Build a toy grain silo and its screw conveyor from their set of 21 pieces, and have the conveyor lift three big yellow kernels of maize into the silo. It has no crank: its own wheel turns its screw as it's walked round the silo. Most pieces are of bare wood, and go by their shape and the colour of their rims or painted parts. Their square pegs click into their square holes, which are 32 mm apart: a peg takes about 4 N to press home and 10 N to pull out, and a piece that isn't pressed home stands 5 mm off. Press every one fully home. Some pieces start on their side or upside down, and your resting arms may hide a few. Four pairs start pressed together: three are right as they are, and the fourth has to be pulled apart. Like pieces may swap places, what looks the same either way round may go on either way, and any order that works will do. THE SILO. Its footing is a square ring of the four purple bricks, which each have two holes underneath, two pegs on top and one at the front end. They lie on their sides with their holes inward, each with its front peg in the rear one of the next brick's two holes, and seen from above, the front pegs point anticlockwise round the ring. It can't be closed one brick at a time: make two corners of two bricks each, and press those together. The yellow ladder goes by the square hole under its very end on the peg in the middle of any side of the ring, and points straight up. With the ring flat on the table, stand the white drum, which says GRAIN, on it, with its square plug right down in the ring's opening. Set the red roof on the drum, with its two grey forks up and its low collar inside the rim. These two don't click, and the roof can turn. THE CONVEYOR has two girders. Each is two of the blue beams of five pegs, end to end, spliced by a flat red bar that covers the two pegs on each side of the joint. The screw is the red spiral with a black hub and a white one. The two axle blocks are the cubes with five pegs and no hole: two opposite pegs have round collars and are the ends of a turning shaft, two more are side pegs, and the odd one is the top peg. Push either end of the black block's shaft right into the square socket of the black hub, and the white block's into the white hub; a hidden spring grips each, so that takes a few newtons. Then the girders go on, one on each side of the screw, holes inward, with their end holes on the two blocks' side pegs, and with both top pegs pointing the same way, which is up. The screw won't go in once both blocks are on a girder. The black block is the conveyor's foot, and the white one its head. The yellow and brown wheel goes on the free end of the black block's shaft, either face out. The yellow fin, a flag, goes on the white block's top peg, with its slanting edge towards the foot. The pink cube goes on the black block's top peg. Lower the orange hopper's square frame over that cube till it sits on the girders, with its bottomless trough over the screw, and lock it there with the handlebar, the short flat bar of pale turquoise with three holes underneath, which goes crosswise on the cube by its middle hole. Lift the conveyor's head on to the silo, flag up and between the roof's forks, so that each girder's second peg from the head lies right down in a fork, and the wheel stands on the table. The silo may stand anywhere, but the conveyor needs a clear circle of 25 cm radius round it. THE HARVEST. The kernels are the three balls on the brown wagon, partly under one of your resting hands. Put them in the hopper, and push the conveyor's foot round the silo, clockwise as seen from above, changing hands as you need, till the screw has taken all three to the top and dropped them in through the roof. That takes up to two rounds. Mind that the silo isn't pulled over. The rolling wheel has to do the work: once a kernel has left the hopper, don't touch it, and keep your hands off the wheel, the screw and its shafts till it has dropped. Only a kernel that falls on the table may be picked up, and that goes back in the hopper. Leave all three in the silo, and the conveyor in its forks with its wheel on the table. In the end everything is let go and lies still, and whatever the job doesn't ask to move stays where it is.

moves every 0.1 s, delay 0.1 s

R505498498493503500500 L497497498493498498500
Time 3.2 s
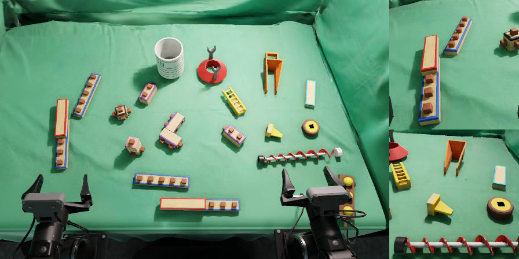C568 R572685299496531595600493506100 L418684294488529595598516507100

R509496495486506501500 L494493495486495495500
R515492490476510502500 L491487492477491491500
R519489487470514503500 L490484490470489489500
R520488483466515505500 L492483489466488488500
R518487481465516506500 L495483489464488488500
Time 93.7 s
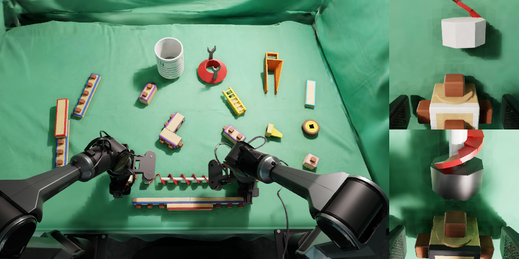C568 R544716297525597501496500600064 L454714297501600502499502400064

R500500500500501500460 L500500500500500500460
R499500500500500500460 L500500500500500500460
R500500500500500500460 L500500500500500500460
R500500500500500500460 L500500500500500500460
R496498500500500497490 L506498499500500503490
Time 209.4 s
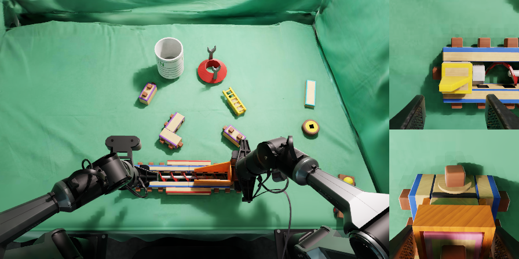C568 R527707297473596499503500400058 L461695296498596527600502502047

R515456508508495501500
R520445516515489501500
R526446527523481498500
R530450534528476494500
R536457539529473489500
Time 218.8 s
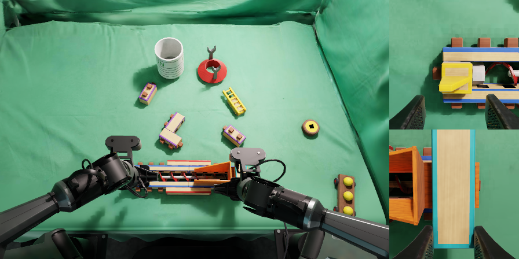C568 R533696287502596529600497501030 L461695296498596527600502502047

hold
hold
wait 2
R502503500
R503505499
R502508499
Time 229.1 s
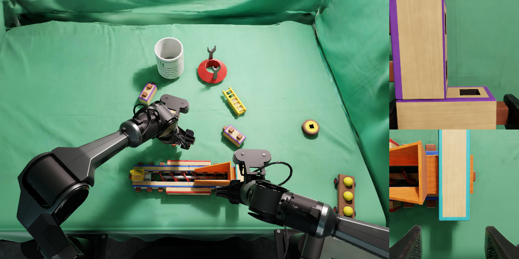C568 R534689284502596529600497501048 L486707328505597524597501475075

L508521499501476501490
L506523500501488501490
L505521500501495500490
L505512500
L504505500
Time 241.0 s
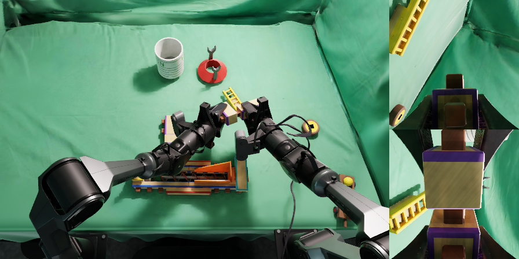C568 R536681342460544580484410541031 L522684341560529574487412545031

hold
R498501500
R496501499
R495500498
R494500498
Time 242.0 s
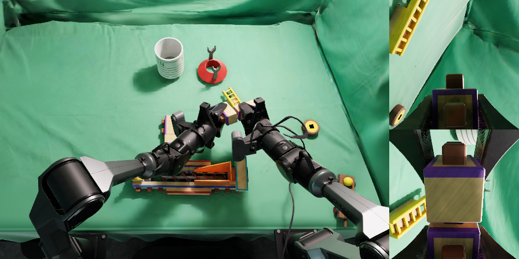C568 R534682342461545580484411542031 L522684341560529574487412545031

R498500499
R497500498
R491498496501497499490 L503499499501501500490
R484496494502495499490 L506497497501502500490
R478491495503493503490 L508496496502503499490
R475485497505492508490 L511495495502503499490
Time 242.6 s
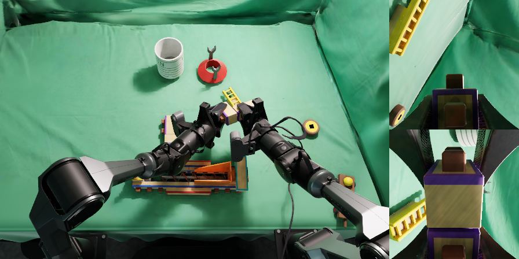C568 R533682341460545580484411542031 L522684341560529574487412546031

R481502490498496501490 L512494495503503499490
R485519482493499493490 L513493494503504499490
R484510485498495491490 L513492495503504499490
R483499490504491492490 L513490495504503498490
R477480496509485501490 L513488496505504499490
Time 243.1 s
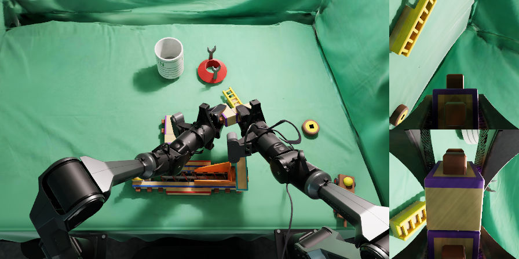C568 R532683340464547581483412544031 L522686341560531574487413548031

R470464500514480509490 L513488496505504499490
R477479497508487507490 L514490495505504499490
R484495494501495505490 L514492494504504500490
R495500497500501501490 L507498497502502500490
R506503500499504499490 L500502500500500501490
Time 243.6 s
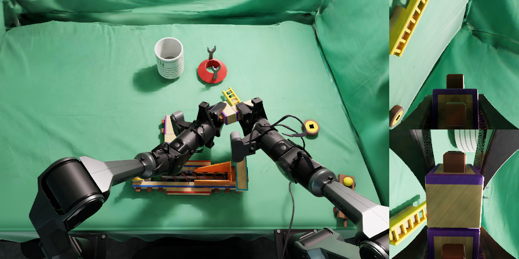C568 R532681341458544579483410541031 L522684341560529575486412546031

R507502501499504499490 L499502500
R509503501498504500490 L499502500
R507503500498503500490
R507503500 L500502500
R507503500 L500502500
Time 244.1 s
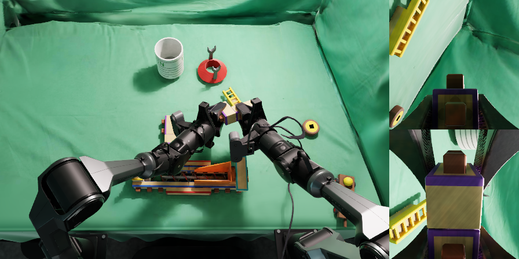C568 R532681341460544580483410541031 L522684341560529575486412546031

R507503500
R507503500
R507503500
R506502501
R506502501
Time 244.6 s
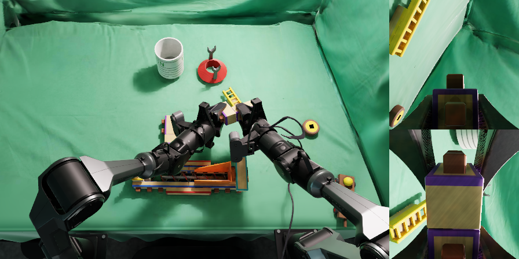C568 R532681341460545580483411542031 L522684341560529574486412546031

R506502501
R505502501
R505501501
R505501501
R505501501
R504502501
R504502501
R504502501
R504502501
R504502501
R504502501
R504502501499501501518
R504502501500501501518
R504502501500501500514
R492500497501497499500
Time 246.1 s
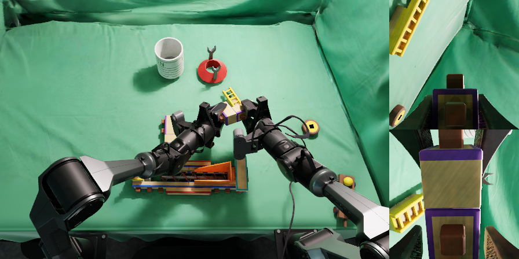C568 R536682342463546581486411544047 L522684341560529574487412545031

R490499497502496499500
R492499498501497499500
R499493487
R505487476
R499482475497502511500 L487502507494496500490
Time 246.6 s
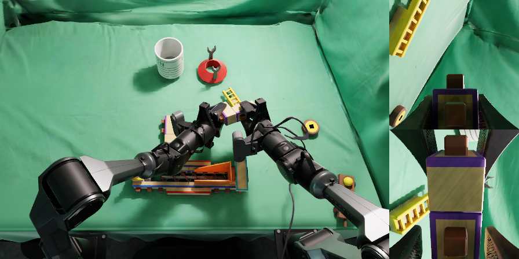C568 R535681340462546580484411543047 L522684341560529574487412545031

R490480480494505522500 L474504513488492500490
R478483491491507531500 L455506517478488499490
R473486499490508535500 L440509520471484497490
R469486504489508537500 L434510512466483495490
R467483508489508538500 L433511504464483493490
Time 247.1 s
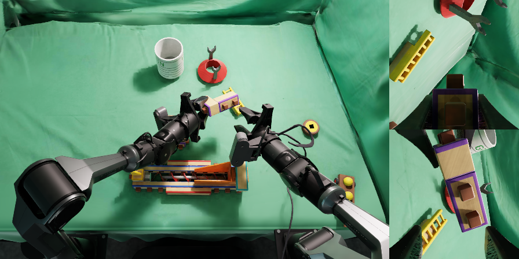C568 R530677333455542579516417554047 L506685347550544574478423560031

R467482508488509539500 L439508493464484491490
R467483508487508539500 L445506485464485489490
R467484507486508538500 L457503480469489490490
R467484507485508538500 L467501478474492490490
R468484506484507538500 L480501480481495492490
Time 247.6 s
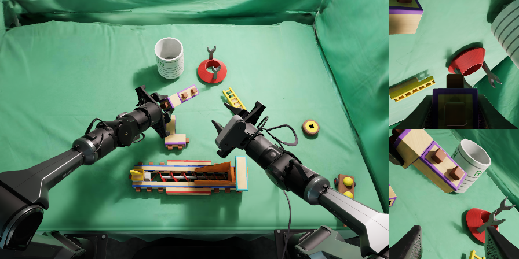C568 R516674334446535576558450564047 L481686344542567561452459578031

R468484505484507538500 L488501483485497493490
R469485504484506537500 L495501488490499496490
R469485503484506536500 L499501491494500497490
R471487505486505532500 L502501493496500498490
R473488507488504528500 L502502494496500498490
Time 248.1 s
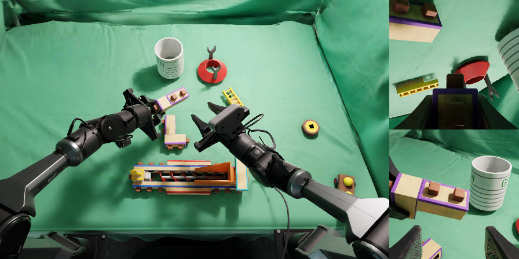C568 R501672334438527574578506563047 L476686340544571554447472580031

R478491511493502519500 L502502495497501499490
R482493515498501511500 L502501495497501499490
R488493511501500505500 L502501495
R493492506502500503500 L501501497
R496492503
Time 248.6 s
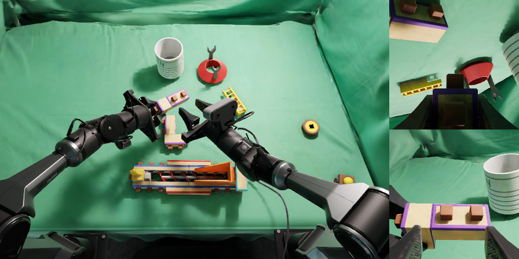C568 R495672337437524574577523559047 L477686339545572552447474581031

R497492503
R496492502
R497492502
R497493502
R499496501
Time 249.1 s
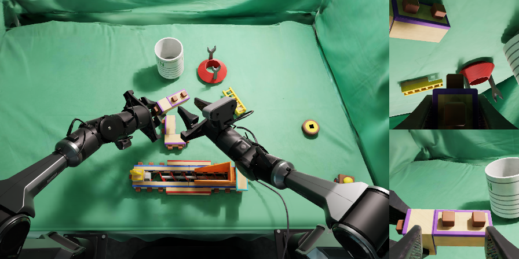C568 R494670338436522574577523560047 L477686338546572552447475581031

R499498501
hold
hold
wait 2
R490504509500500500482
R479508517500501501482
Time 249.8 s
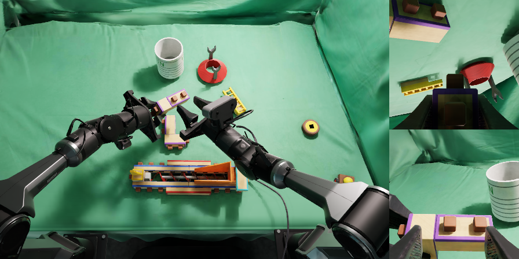C568 R493670339436521574577523560038 L477686338546572552447475581031

R477508521500501501491
R480506520
R489503513
R496501506
hold
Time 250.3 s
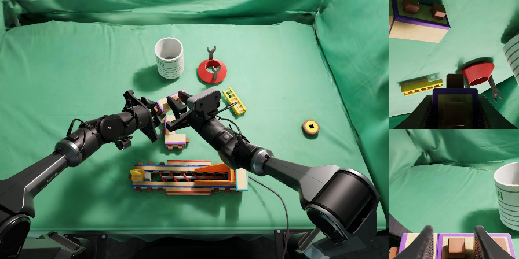C568 R485673345436521574577524559030 L477686338546572552447475581031

hold
R500500500501499499471
R500499500501499499471
R500499500501500499486
R500499500501500499489
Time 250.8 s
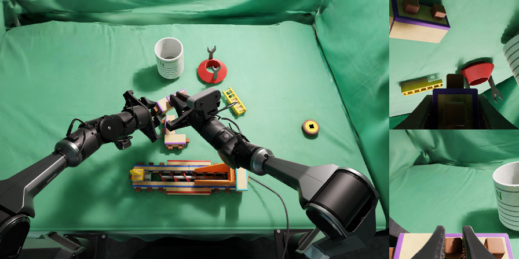C568 R486673345437521574577524559012 L477686338546572552447475581031

R500499500501500499489
R500499500501500500489
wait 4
L501500500500500500518
L501500500500500500518
L501500500500500500515
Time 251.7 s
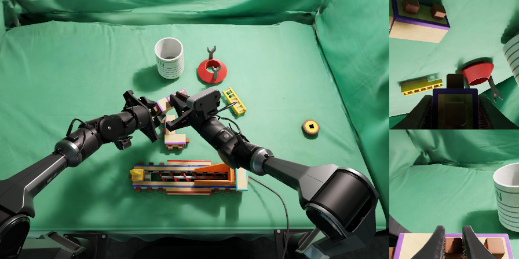C568 R486673345436521574577523560012 L477686338546572552447475581040

hold
hold
hold
hold
L495491493
L488482487
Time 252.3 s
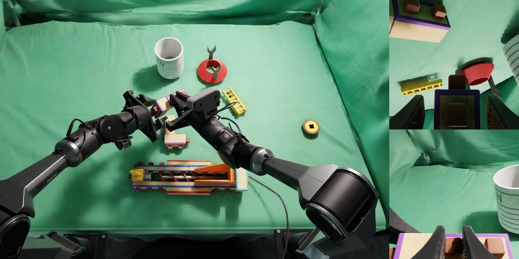C568 R485672345436520574577523560012 L477686338546572552446475581048

R506502506493503503490 L484491485495507505500
R511502512486507507490 L481506486489513510500
R517507518477512511490 L483525492484521513500
R523509522471516514490 L487536498483526513500
R525513520467518516490 L489540499483529509500
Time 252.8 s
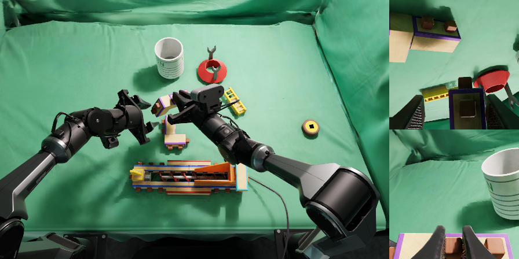C568 R488675348441529575579538548012 L472686334546581537461481590048

R525516517466518517490 L490538497482530504500
R523518512465518518490 L494533495485526500500
R522521508465519517490 L499530495487522498500
R520524503465519516490 L504525496492513498500
R519527499464519516490 L508519497496507498500
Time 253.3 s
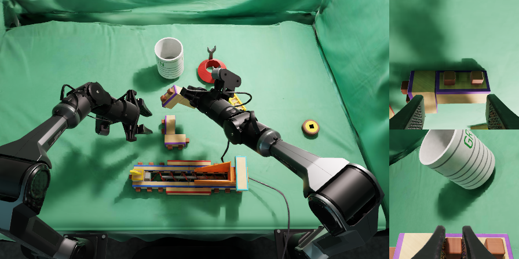C568 R498683354453556569573568494012 L468703333548588501497501600048

R517527494464519516490 L506510498498502498500
R516527491464520515490 L504504500
R514526487464519514490 L503502500
R513526484464519513490 L502502500
R511524480463519513490 L502501500
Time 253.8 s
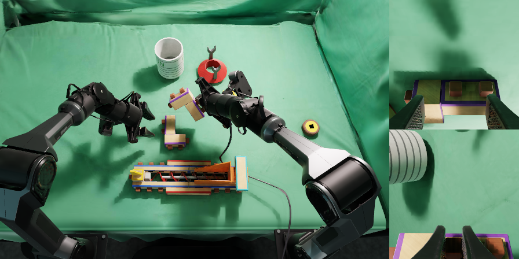C568 R504693351458575551553566446012 L469705333549587499499502600048

R510522477463520513490 L502501500
R509520474462520512490
R508518472462520512490
R506516469462519511490
R505515468462518510490
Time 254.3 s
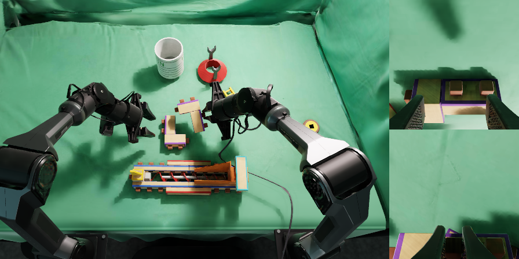C568 R508701342456587521523534409012 L470705333550587498499503600048

R503523473469514508490
R502531479476510506490
R499531487486505503490
R497529490492502501490
R498517494496500501490
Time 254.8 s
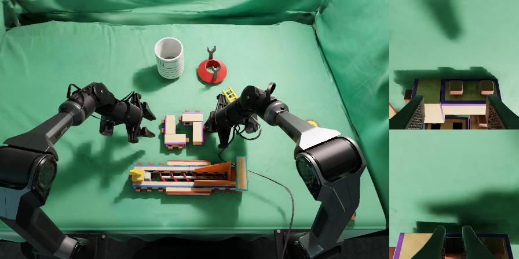C568 R508712334452588500503502400012 L470705333550587498499503600048

R499508495
R499502495
R499502494498498500490
R500503493497498500490
R500503493497498500490
R500502494
R500502495
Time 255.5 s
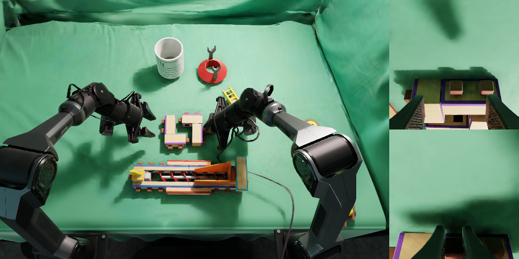C568 R508714334452588500503502400012 L470705333550587498499503600048

R500502496
R500502496
R500502496
R500502497
R501501498
hold
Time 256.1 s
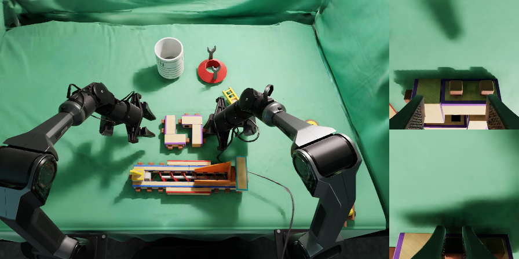C568 R508714334452587499504501400012 L470705333550587498499503600048

hold
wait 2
L507512500501500500483
L514524500501499499483
L516529500500499499492
L515527499
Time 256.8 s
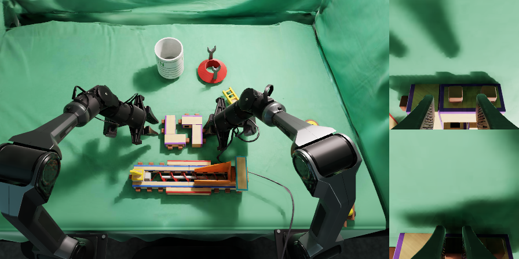C568 R508714333452587499504501400012 L473709333550586499499502600032

L509516500
L504507500
hold
hold
hold
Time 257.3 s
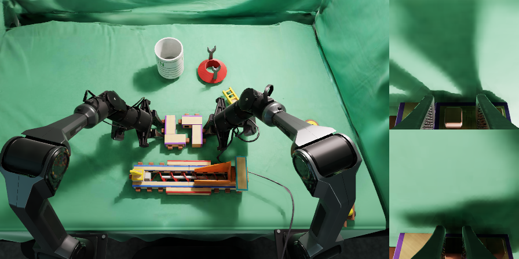C568 R508714333452587499504501400012 L475715333550586499498502600032

L500500499500500500468
L500500499500500501468
L500500499500500501484
L500500499500500500489
L499500499500500500489
